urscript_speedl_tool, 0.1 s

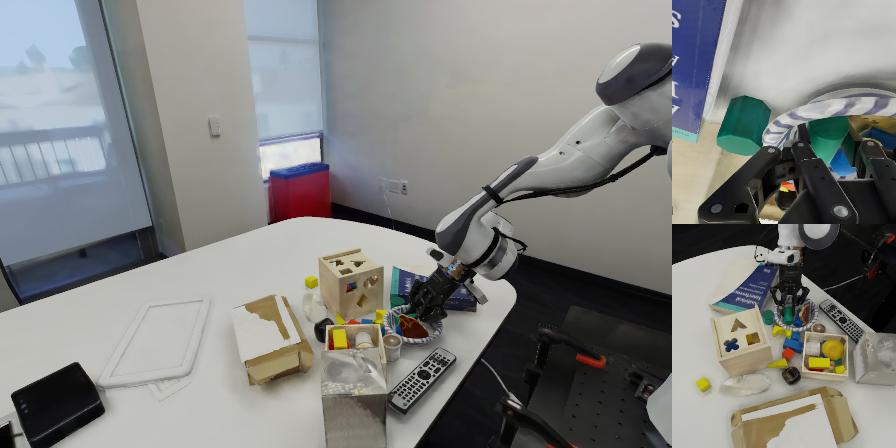R 178 588 788, -59 81 0, 24 17 -96, 31. Camera 612, -1 37 93, 100 4 0

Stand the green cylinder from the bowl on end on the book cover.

speedl(in_tool([-0.003, 0.001, 0.001, 0.00, 0.00, 0.00]), a=5)
rq_move(163)
